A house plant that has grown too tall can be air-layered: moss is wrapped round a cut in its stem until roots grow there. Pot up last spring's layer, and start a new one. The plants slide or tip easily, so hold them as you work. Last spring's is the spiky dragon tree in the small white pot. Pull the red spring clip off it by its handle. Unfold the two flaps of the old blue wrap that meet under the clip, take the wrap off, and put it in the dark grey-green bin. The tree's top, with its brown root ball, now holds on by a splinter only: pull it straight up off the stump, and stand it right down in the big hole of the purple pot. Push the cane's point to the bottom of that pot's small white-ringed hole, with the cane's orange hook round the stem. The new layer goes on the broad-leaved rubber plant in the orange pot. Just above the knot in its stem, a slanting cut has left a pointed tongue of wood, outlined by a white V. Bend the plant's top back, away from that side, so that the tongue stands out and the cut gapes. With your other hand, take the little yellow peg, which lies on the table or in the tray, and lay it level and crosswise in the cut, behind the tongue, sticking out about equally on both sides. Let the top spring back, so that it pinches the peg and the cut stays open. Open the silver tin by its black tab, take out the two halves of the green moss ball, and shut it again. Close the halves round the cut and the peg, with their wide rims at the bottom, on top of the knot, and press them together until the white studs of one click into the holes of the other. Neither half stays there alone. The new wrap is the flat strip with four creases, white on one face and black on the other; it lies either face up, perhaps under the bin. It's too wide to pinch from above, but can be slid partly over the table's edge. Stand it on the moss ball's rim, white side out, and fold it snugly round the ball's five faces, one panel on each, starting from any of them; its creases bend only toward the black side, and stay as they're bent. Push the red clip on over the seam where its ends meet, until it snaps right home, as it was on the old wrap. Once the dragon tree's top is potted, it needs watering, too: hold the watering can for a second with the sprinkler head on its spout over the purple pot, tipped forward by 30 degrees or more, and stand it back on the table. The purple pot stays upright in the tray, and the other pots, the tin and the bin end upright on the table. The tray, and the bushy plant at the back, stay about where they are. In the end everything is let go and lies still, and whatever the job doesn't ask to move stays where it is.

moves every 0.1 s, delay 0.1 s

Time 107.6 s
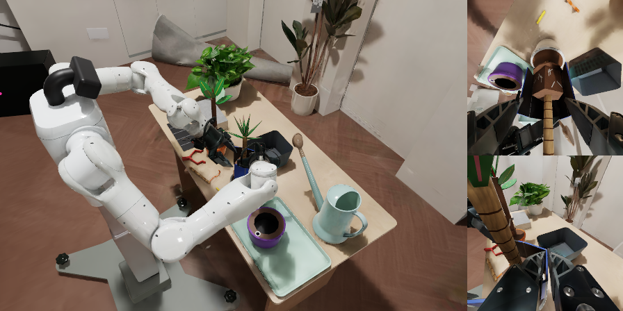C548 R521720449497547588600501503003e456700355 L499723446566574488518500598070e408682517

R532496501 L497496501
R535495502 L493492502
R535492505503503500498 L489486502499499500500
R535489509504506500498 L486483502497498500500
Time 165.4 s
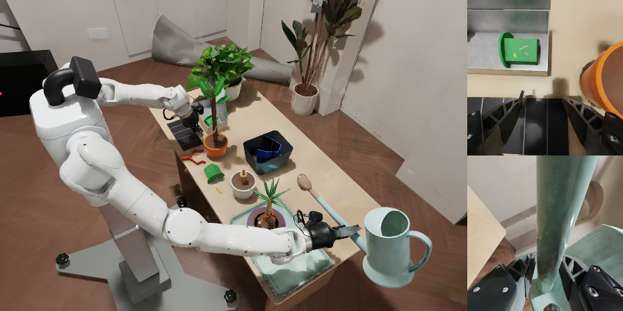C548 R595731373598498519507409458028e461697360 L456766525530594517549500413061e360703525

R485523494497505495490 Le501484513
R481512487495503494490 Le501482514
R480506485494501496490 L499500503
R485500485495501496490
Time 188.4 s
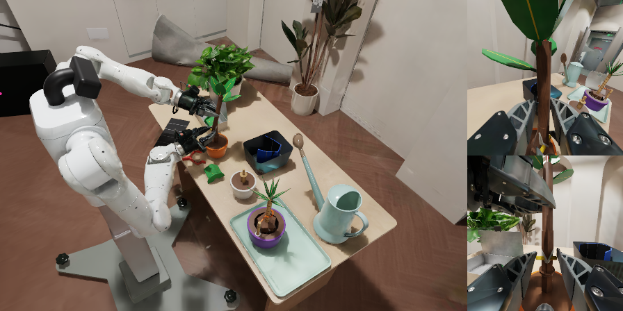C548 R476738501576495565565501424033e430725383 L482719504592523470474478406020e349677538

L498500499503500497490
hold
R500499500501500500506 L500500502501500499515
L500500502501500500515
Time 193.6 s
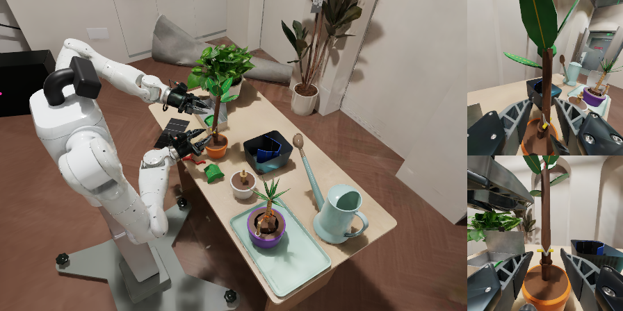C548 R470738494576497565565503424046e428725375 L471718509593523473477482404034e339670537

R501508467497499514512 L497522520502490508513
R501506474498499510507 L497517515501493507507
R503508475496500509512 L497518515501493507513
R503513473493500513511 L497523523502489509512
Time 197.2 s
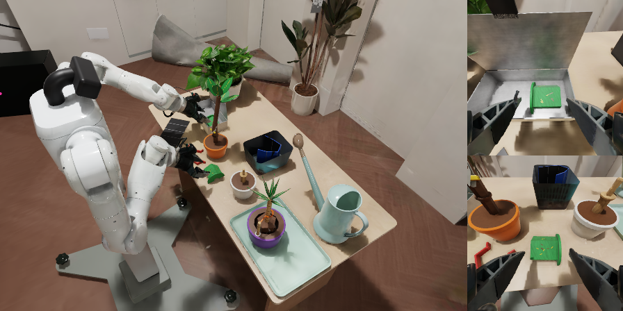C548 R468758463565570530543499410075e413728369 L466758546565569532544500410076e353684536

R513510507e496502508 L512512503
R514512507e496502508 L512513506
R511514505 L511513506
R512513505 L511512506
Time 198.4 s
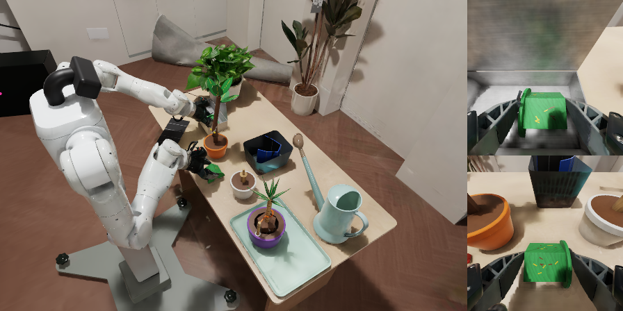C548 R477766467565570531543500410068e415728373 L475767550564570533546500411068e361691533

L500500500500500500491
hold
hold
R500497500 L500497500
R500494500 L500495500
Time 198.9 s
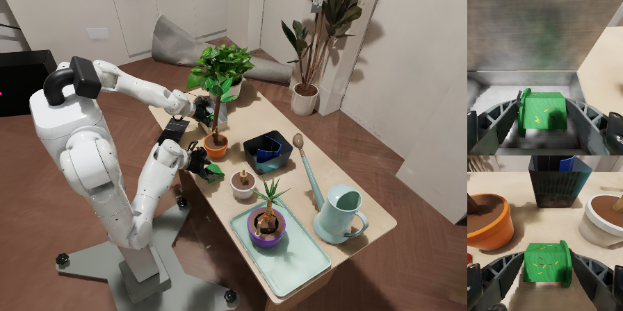C548 R477766467565570530543499410068e415728374 L475767549564570533546500411068e361690533

R500488501 L500487500
R500483501501500500490 L500481501
R502481503505499503490 L501474501
R503482504508498505490 L501470501
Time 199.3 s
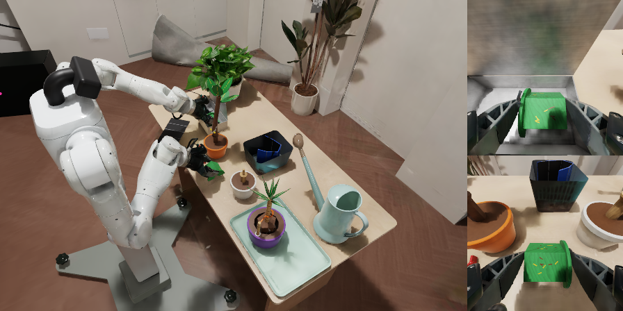C548 R477760468563570533543503410068e415728373 L474761549563570533546500411068e359688534

R505485504511497507490 L501469497497500496490
R505490504513496510490 L500471493493499494490e485494502
R508491503513496510490 L498478489489499493490e482496500
R508490504513496510490 L498481484487499490490
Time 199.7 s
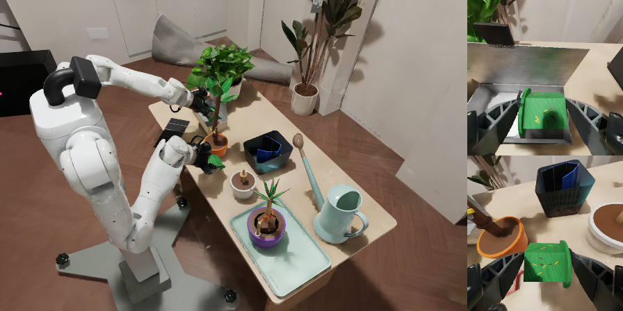C548 R478755471553570547546523414068e417727371 L474751546567569528546491412068e356685536

R508490506513496510490 L497485485487498490490
R508490507513497510490 L497489484486498490490
R508491508513496511490 L497491485485498490490
R509491509513496511490 L496493486486498490490
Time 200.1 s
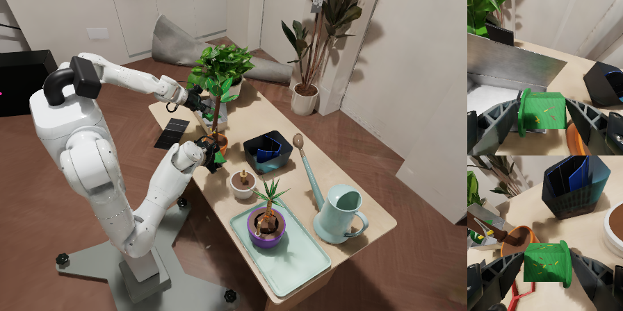C548 R480750475536565567546550427068e419726367 L473745538577562514545462419068e348683536

R510490508513497510490 L497493487486498490490
R508490509513496510490e515495494 L497495487486498490490
R508491510513496511490e518494494 L498495489486497490490
R510491510513496510490 L497496488485497491490
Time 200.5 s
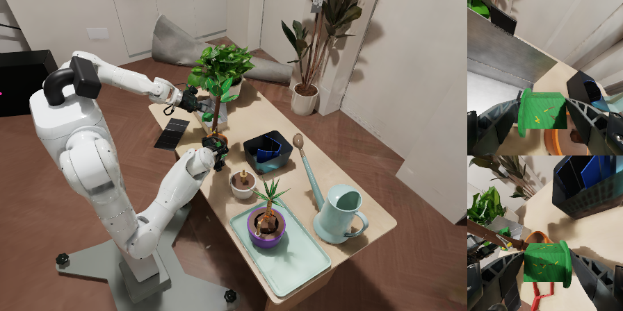C548 R483746480521555581540571442068e424725367 L473742532586551505540439431068e343681535

R509490511513496510490 L497496488486498491490
R508491511513496511490 L497496488486498490490
R508491512513496511490e517494502 L497496489486497490490
R507491512513496511490e519493501 L497497490486497491490
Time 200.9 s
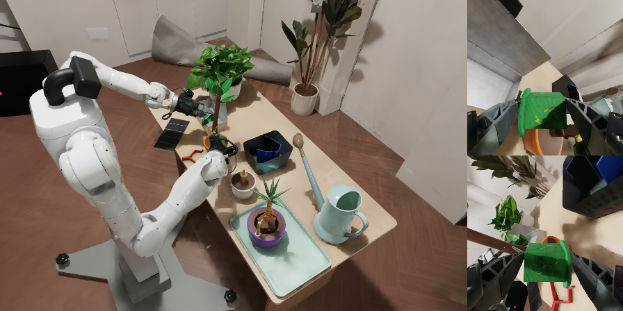C548 R485741485508539592530587461068e429724368 L472740527593538498531420448068e340682534

R507493510512496511490 L497496489486498490490e493510493
R506493510513496511490 L498496489486497490490e493513492
R505493510513497511490 L498497489485497490490
R505494510513497512490e516494507 L498495489485498490490
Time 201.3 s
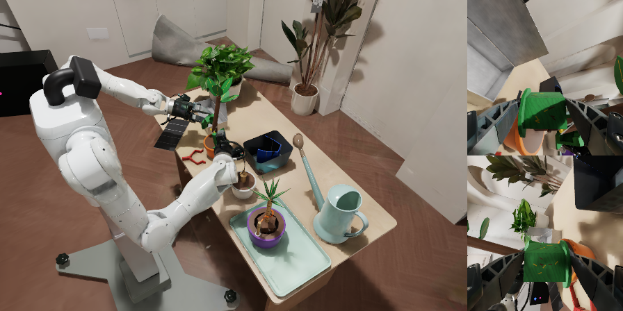C548 R487737489497520598517597480068e435722371 L471738521597522494519407468068e338686532

R505495509512497511490e518492505 L498497490486497491490
R506500505508498509490 L499497491488497492490
R503500504506498507490 L498498493491498494490
R501500504505499504490 L499498495493499495490
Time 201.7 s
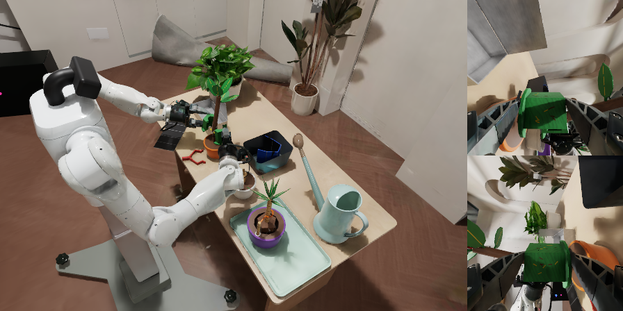C548 R489736492492505600504600495068e439720373 L470736517599510494509401486068e337690529

R500499503503499503490e511494497 L499498495493499495490
R500500502503499503490e512492495 L499498494492499495490
L499499496494499496490
R501502500 L499499497496499497490
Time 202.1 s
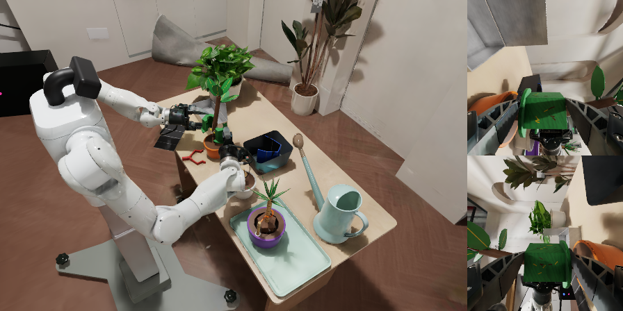C548 R489735493491500600500600500068e442718374 L470735515600504495503400495068e337693528

L499498497495499497490
Re506496496 L500499498497499498490
Re506496496
hold
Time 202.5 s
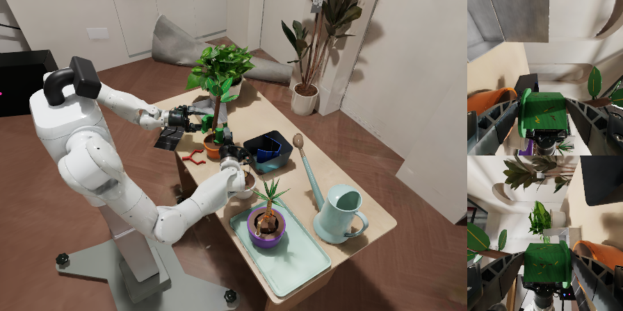C548 R489735493491500600500600500068e443718373 L470735514600500496500400500068e337694527

hold
hold
hold
hold
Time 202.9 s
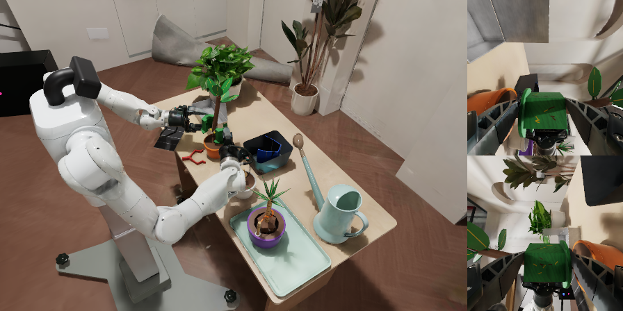C548 R489735493491500600500600500068e444717373 L470735514600500496500400500068e337695527

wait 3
R499500500
L501500499
R497501502 L502501497
R495501503499499501490 L503501496
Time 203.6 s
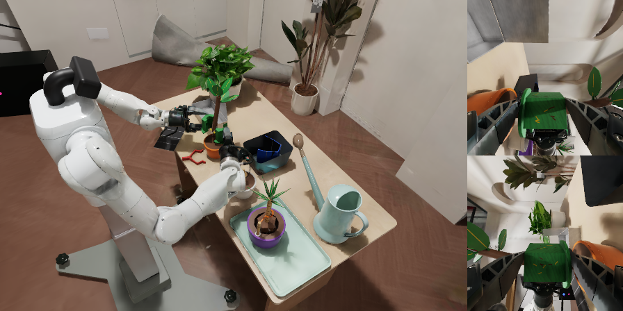C548 R489735493491500600500600500068e444717373 L470735514600500496500400500068e337695526

R493501504e507495497 L504502495
R493501505e508494497 L504501495
R494501504 L504501494
R495499505 L505501494
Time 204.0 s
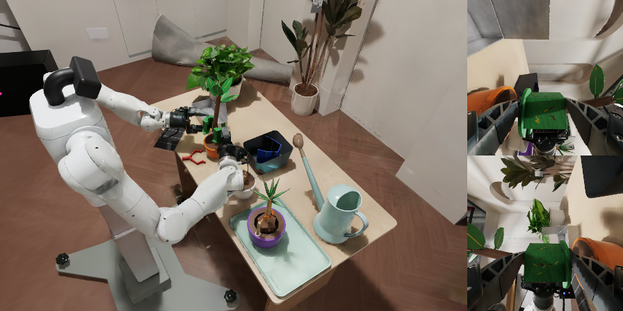C548 R487736495491501600499600499068e445716372 L472736512600500496500400499068e338697526

R495500506 L505501494
R494501507 L505501494
R494502505 L504502495
R495502504 L503502496
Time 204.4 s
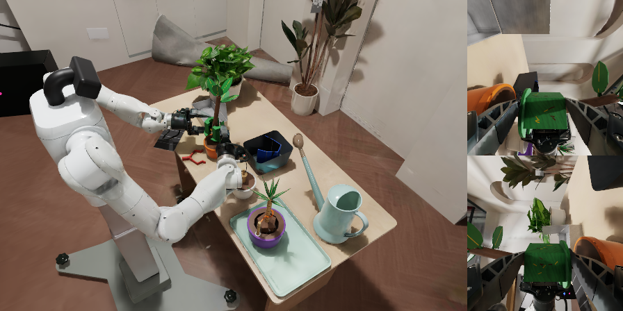C548 R485736497491501600499600499068e445716373 L473736510600500496500400500068e339698525

R496503503e505497500 L502503498
R497504502e505496500 L502503499
R500503500 L501503499
R501502500 L501502499
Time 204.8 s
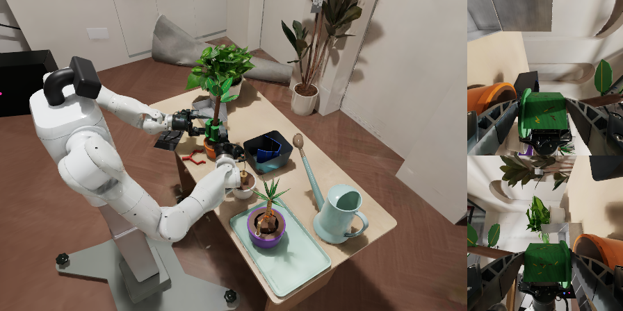C548 R484737498490501600499600499068e446716373 L474737509600500496500400500068e340699524

R499501501 L501501498
R498501501 L501500498
R497501502499499500490 L501500497
R495500503 L502500496
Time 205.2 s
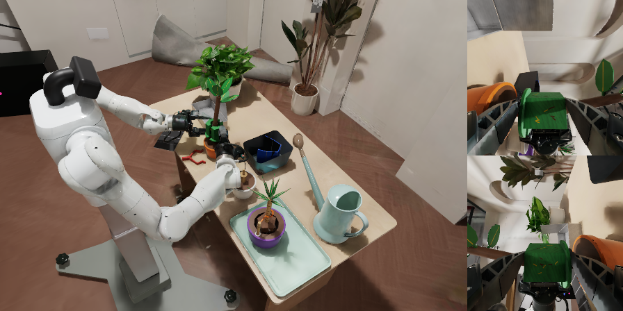C548 R484737498491501600499600499068e446716373 L474737509600500496500400500068e340700524

R494500503 L502500494
R493500503500498500490 L502500494500502501490
R492501503 L502500493
R493501503500497500490 L501501492499503500490
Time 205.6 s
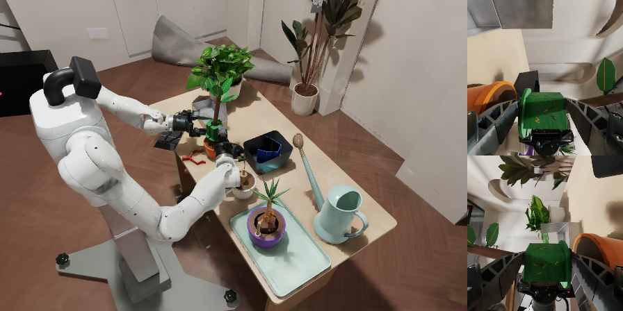C548 R483737498489501599499600499068e446715373 L475737508600500496500400499068e341700524

R494501503e506496501 L501501493
R494501503500497500490 L502501493500503500490
R493501502 L501500492
R492501503 L501500491
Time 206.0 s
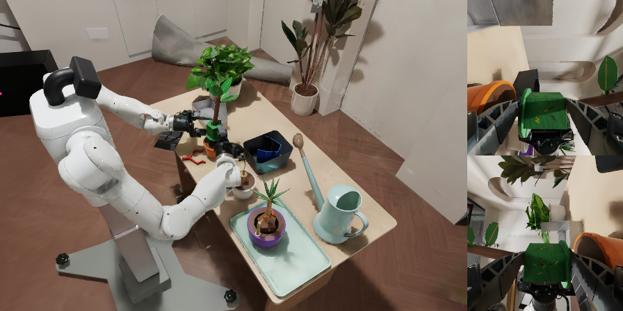C548 R483737499488501599499600499068e448714373 L476737508600500494500400499068e341700524

R492501503 L500501491
R492501503 L500501492
R492501503 L500500492
R492501503 L500500491
R492501503 L500501491
R492501503 L500501492
R492501503 L500500492
R492501503 L500500491
R492501503 L500501491
R492501503 L500501492
R492501503 L500500492
R492501503 L500500492
R492501503 L500501492
R495501502 L500500494
R498500501 L499500497
R497500501500498499514 L499500497499502500514
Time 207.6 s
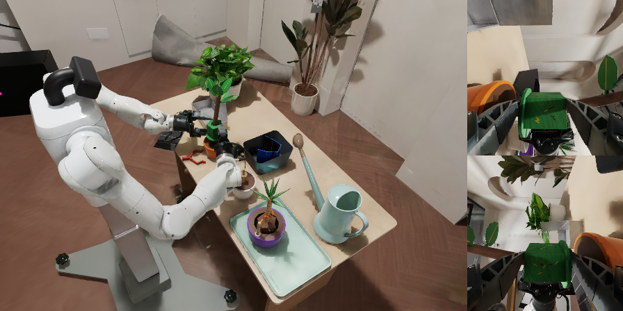C548 R483737499487501599499600499068e448714374 L475737507600500493500400499068e341700524

R497500502500499499513 L500501497499501500513
R498501501500500500509 L500501498500501501509
hold
hold
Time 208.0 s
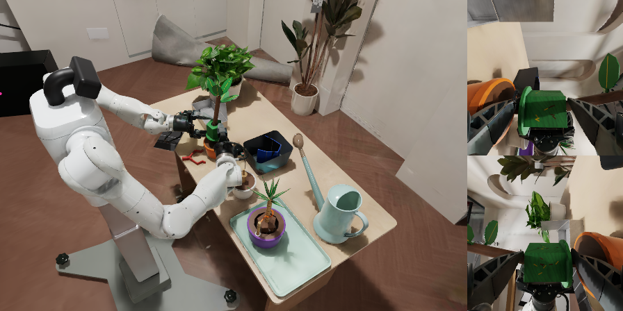C548 R482737499486501599500600499079e448714374 L475737507600500492500400500080e341700524

hold
R496500497 L496500500
R495500493 L492500500
R492501484 L483500501
R490501478 L477500502
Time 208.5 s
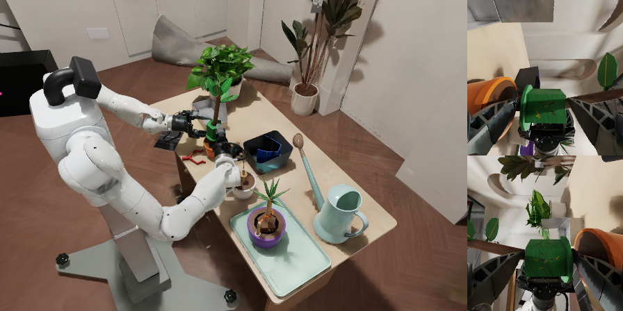C548 R480736496486500599500600500080e447714370 L472737506600500491500400500080e339697525

R490502476499500498500 L478501505502500501500
R492501477498500495500 L481500507504500502500
R499498481498500490500 L491497514508501504500
R506496484498500485500 L499496519512502506500
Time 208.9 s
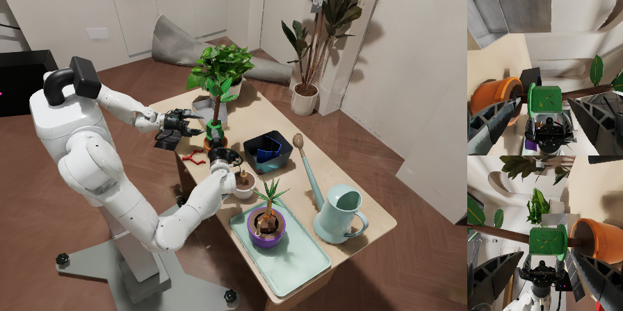C548 R476737488486504599508600497080e446713361 L464738510599505491504400494080e335691528

R510494488498500482492 L507493525516502507488
R511494490498499481492 L510493526517502508488
R510493493498499481480 L512491526517502507477
R510494494498500481484 L512491525517502507483
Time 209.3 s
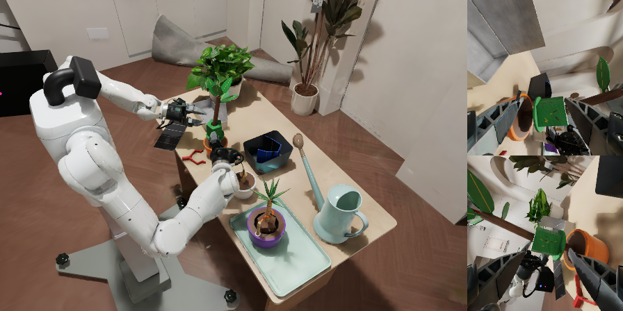C548 R481735484487511599534594494065e448709357 L468736520598519490515406470061e336684532

R507495496498499481475 L511492524516502507477
R506497497498499481482 L510492523516502507484
R504497499499499481475 L509493521517502508478
R503498499499498481483 L508493519517503508484e504499502
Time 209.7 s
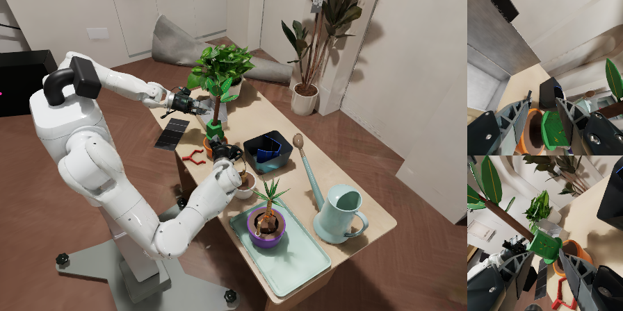C548 R483734483490516598556582492037e449706354 L471734527595530493523416450036e338681534

R502498499498498481476 L508493517516503508479e505501501
R503497499498499481484 L508493517516502507485
R503497499498499481484 L507492516516502507483
R503498498498499481491 L506493515516502508489
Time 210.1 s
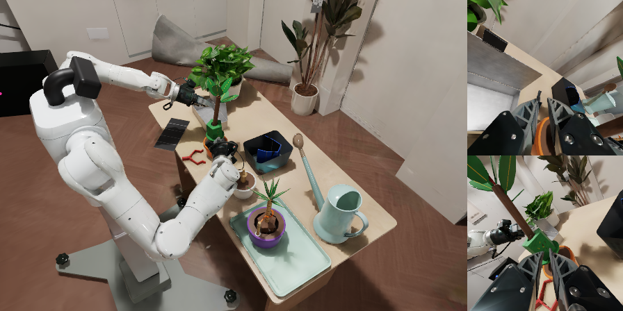C548 R484734482494522597580560492000e451704352 L474732536589545499530437428002e341681535

R504498498498499481500 L507493515516502508500
R506498497498499481500 L508493515516502507500
R509497496499499481500e499498496 L508494516516501507500
R511498495499499481500e499498496 L508496517516501508500
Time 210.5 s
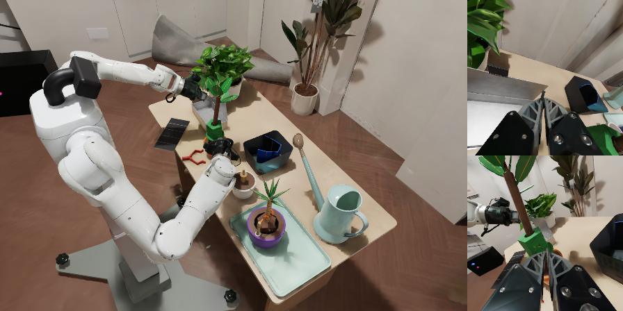C548 R486733481498526597592538491000e451702350 L477730541584553507534458416000e345681536

R511499493499500483500 L510497517516501507500
R510500492498500486500 L511498516514501506500
R508500494499500490500 L508500510509501505500
R506499496500500494500 L506500509507501504500
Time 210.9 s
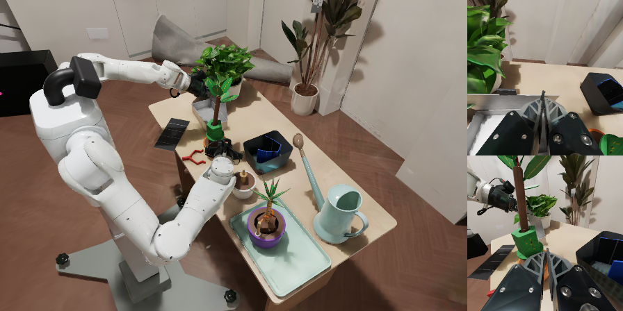C548 R490733479504527596598516492000e451700348 L480729548579559518535481408000e351683536

R505500497499500496500 L505502509507501503500
R504500498499500497500 L505502508507500503500e509508498
R504500498500500497500 L504503506506500503500e508507498
R503500498 L505501504504500502500
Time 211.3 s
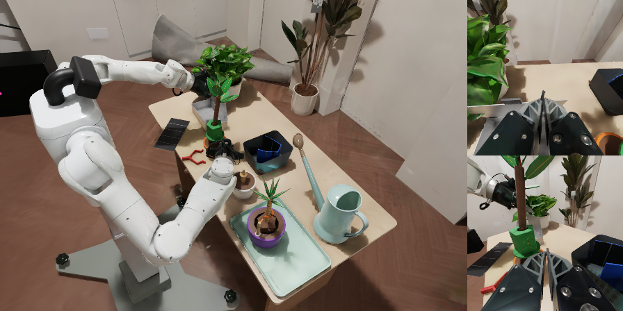C548 R491733478505527596599509492000e452700348 L483729551576560524535493406000e355685536

R502501498 L504502506504500503500
L505502506504501502500
L503502505504501502500
L501502502
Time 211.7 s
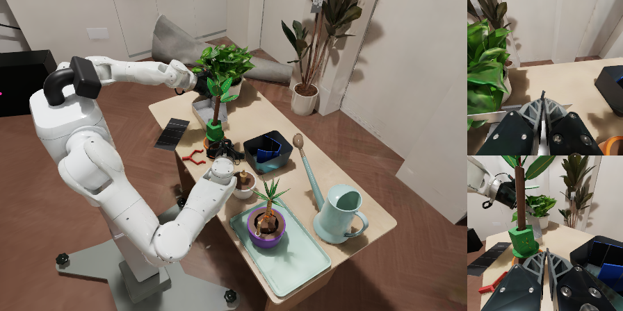C548 R492733478506527596599509492000e452699348 L484730554574561527534500406000e357686536

hold
hold
hold
L504500501
L507500502500499500500
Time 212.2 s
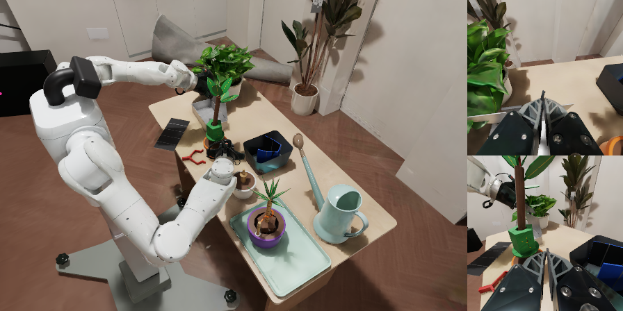C548 R492733478506527596599509492000e452699347 L485730554574562527534500406000e359686535

L511505502
L512510503
L501514498
L491515495
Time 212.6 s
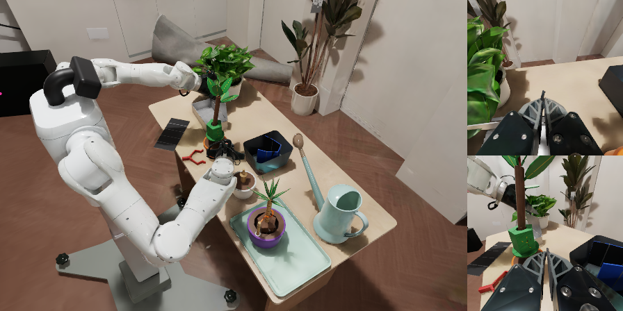C548 R492733478506527596599509492000e452699347 L488733554574561528535500406000e360688535

L479516489
L471514485
L480509489
L482510490
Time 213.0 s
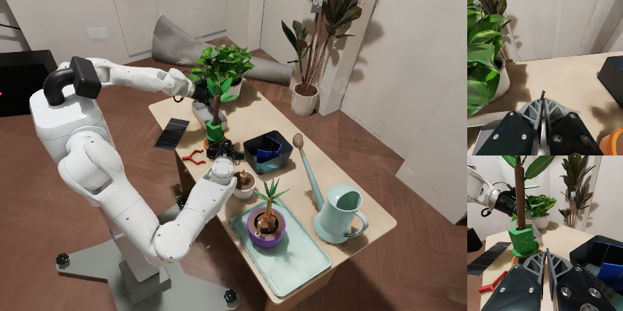C548 R492733478506527596599509492000e452699347 L480739550574562527535500406000e354687535

L476513488
L481513490
L484516491e488503496
L481521490e486504495
